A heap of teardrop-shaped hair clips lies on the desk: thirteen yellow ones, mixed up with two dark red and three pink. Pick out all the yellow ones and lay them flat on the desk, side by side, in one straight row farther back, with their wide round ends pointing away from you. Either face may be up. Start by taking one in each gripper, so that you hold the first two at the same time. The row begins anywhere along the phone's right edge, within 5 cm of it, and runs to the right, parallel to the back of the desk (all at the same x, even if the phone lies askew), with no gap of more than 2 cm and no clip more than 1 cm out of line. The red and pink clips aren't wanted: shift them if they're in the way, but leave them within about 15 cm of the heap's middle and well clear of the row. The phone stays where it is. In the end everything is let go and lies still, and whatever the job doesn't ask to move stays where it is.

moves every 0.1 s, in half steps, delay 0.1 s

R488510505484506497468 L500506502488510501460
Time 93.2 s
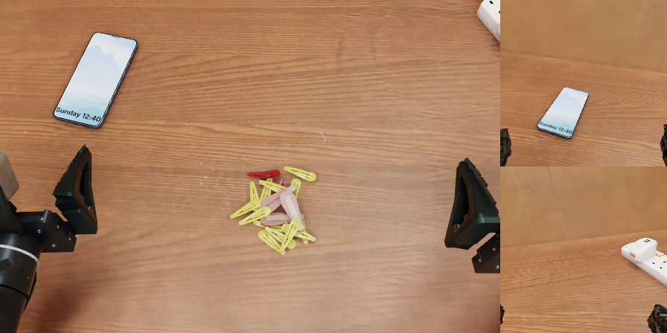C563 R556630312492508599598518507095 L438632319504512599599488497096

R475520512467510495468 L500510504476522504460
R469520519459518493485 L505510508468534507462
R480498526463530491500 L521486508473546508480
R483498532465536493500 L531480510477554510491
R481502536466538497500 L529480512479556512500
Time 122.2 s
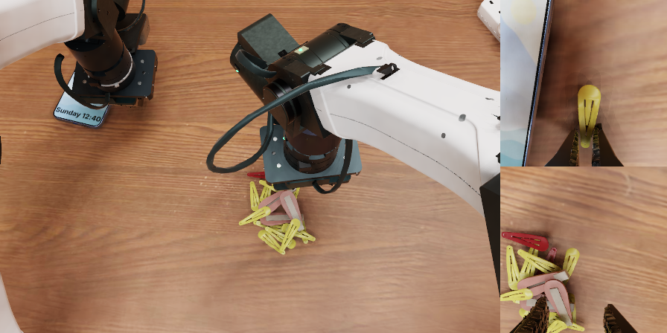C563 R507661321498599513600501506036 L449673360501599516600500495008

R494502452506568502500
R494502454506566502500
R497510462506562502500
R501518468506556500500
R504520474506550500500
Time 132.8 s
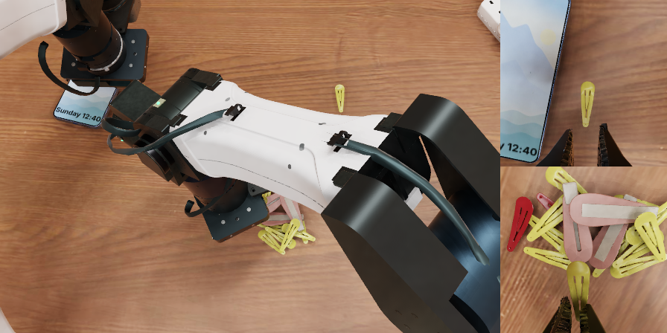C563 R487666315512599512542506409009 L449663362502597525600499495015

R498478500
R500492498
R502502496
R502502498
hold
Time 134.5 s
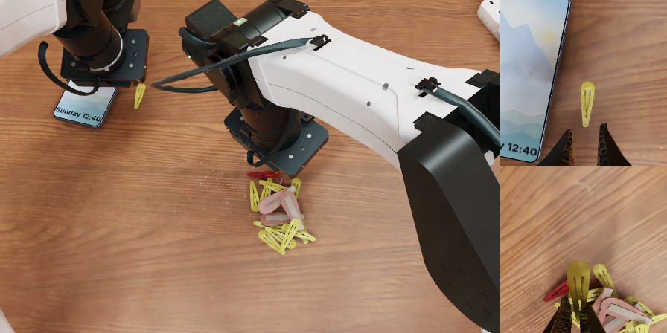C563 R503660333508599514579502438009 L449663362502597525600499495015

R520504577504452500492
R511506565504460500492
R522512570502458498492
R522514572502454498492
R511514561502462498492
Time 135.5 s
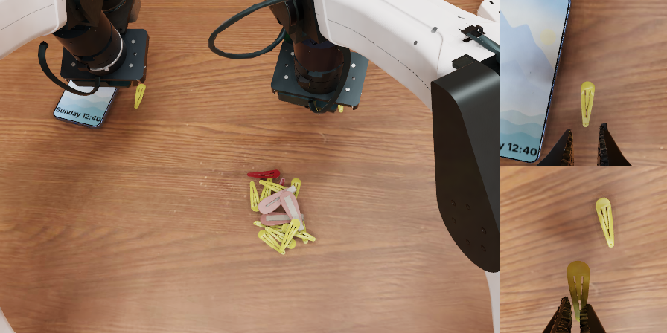C563 R513662350503599516598500479009 L449663362502597525600499495015

R499522536504478502492
R499522534502480502492
R500526530500482500492
R498528530502484500492
R497524532504484502492
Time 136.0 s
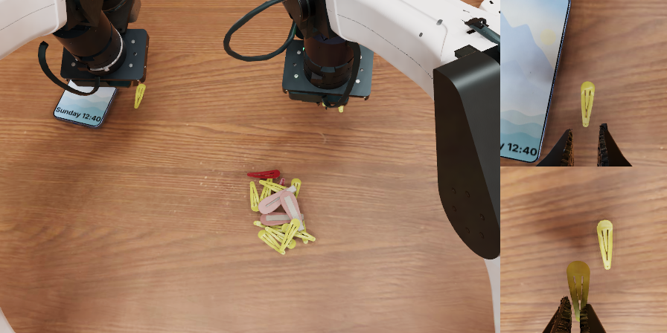C563 R515664353502598517600500491008 L449663362502597525600499495015

R498522530502486502492
R498520524500490502492
R496520522500494502492
R492514521
R492512521
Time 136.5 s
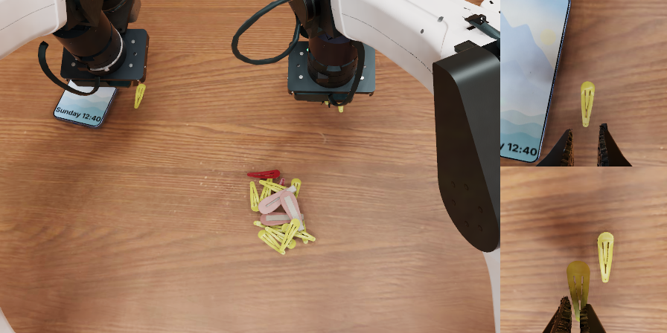C563 R516665354501598517600500497008 L449663362502597525600499495015

R492512521
R492512523
R495510516
R497506510
R498502506
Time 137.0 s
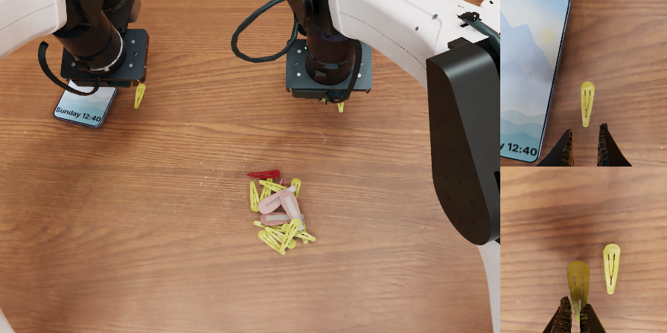C563 R515667356500598518600501497008 L449663362502597525600499495015

R498500504
hold
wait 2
R502510500
R504518502498500498492
R506518498
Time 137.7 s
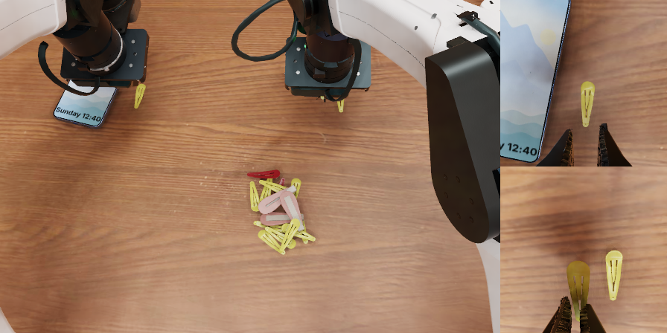C563 R514667358499598519600502497008 L449663362502597525600499495015

R506522496
R504516496
R502516496
R503522492496500496492
R505528490494500497492
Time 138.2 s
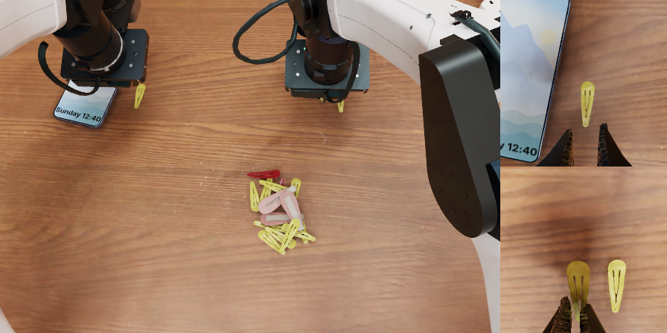C563 R514670359499598519600501497008 L449663362502597525600499495015

R505530490494500497492
R505518492
R505510492
R505506492
R505506492
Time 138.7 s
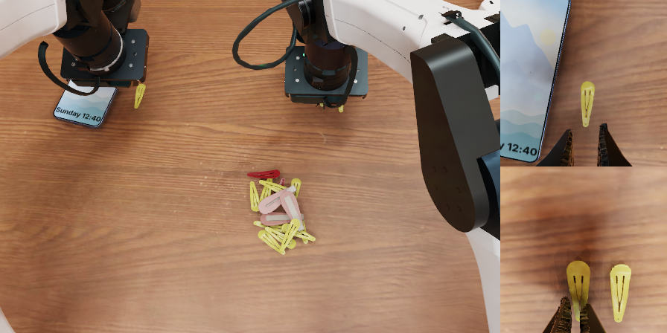C563 R514672358500599517600501497008 L449663362502597525600499495014

R505506492
R505506492
R505506492
R503506492
R505506492498500498514
R503506494498500498506
R504502496
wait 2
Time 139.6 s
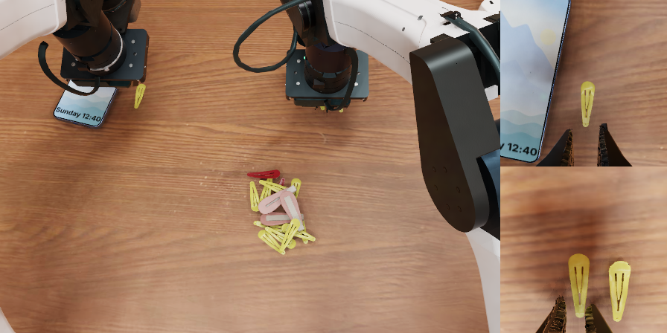C563 R515673357500599516600500497014 L449663362502597525600499495014

hold
hold
R498480504504500500500 L519496482498510502522
R497460508508500503500 L537492465498518502522
R497442510512500503500 L554490447498526500511
R497426510514500505500 L569484440500528500500
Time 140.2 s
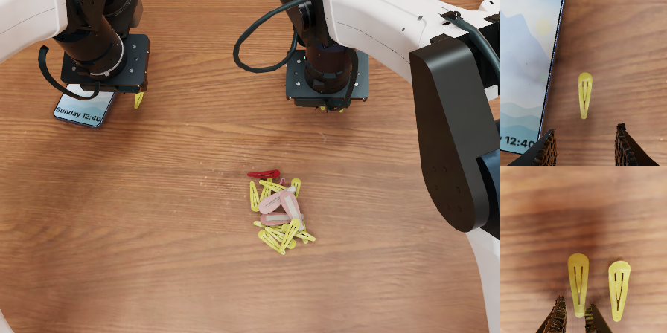C563 R515673357500599516600500497014 L452662357503597523600499490036

R497422510514500505500 L562486449500524500500
R497436508512500505500 L562492449500522500500
R498456506508500503500 L564498445500522500500
R498468504 L569500440500522500500
R498470502 L571498442500522500500
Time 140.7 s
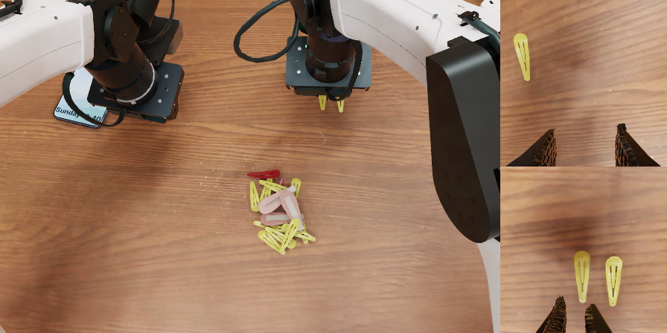C563 R514667358499598521600502497014 L464661345506597522597499474036

R498470502 L570496442500520500500
R498468504 L569498440500518500500
R498472502 L549500458502510500500
R498480502 L549500458502510500500
R498490502 L552500454502510500500
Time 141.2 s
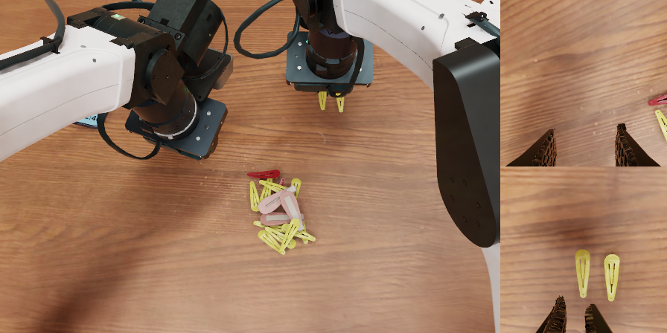C563 R514664359498597523600503497014 L476660335510598520592499462036

L565500440500514500500
L551498458502510500500
L547500458502510500500
L550502452502512502500
L560504443502514502500
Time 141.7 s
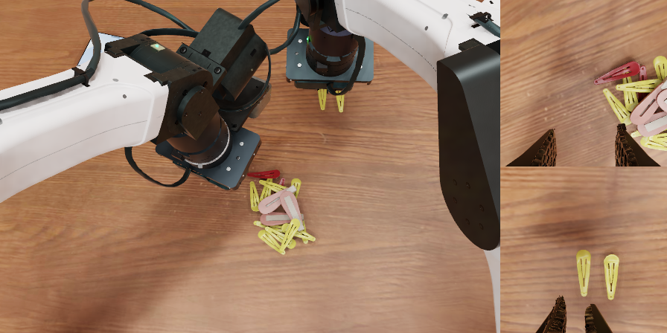C563 R514663359498597523600503497014 L487660324512598518587498451036

L560508445502514502500
L550512454502512502500
L541514463502510502500
L532516469502508504500
L524522474500508504500
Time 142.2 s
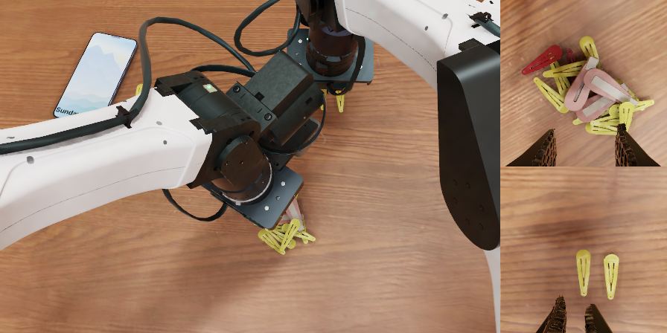C563 R514663359498597523600503497014 L498661314516597516581497441036

L520524478500508504500
L516528481500506506500
L512528481498506506500
L510530481499506508500
L509532483499506508500
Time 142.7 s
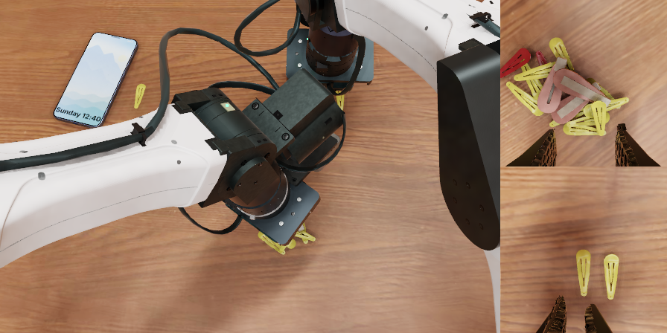C563 R514663359498597523600503497014 L502661311518597517578497437036

L510534481499506508500
L509534483499506508500
L503530486499504508500
L499528490499502508500
L497526492499502508500
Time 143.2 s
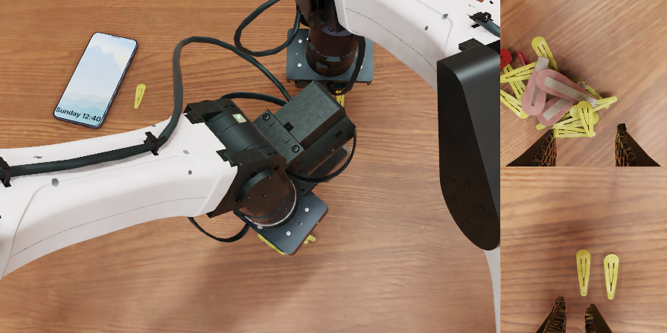C563 R514663359498597523600503497014 L503662309518597516576497435036

L500526494499502508500
L500526494499502508500
L500526494499502508500
L500518496
L498510498
L498504500
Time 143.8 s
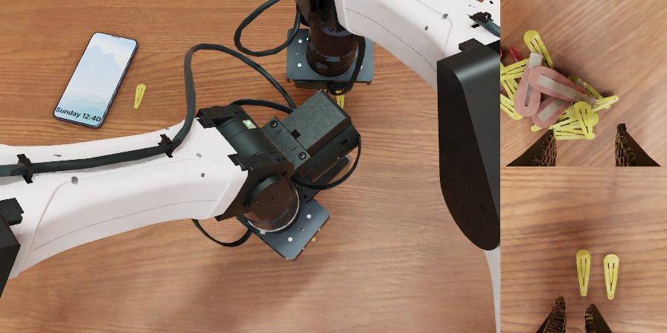C563 R514663359498597523600503497014 L503665309515598515575498434036

hold
hold
hold
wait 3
L504502500503486494486
L508502499509474489486
